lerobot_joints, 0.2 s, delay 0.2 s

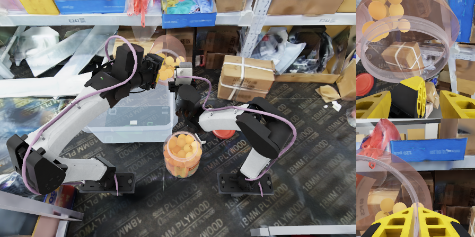R joints 51 94 44 58 49 -6, 362 -18 424, 100 3 9, 3 -100 -1, 3. L joints -34 69 68 -28 -3 -88, 320 64 467, 75 -44 -49, 39 -31 87, 47. Camera -197 -12 1011, 50 1 -86, 1 -100 0
{"right_j1.pos": 51.3, "right_j2.pos": 94.3, "right_j3.pos": 44.1, "right_j4.pos": 57.9, "right_j5.pos": 49.1, "right_j6.pos": -5.5, "right_grip.pos": 4, "left_j1.pos": -33.8, "left_j2.pos": 69.1, "left_j3.pos": 67.6, "left_j4.pos": -28.1, "left_j5.pos": -3.1, "left_j6.pos": -88.1, "left_grip.pos": 50}

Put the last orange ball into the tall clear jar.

{"right_j1.pos": 51.3, "right_j2.pos": 94.3, "right_j3.pos": 44.1, "right_j4.pos": 57.9, "right_j5.pos": 49.1, "right_j6.pos": -5.5, "right_grip.pos": 0, "left_j1.pos": -34.0, "left_j2.pos": 68.9, "left_j3.pos": 67.4, "left_j4.pos": -30.6, "left_j5.pos": -3.3, "left_j6.pos": -88.2, "left_grip.pos": 50}
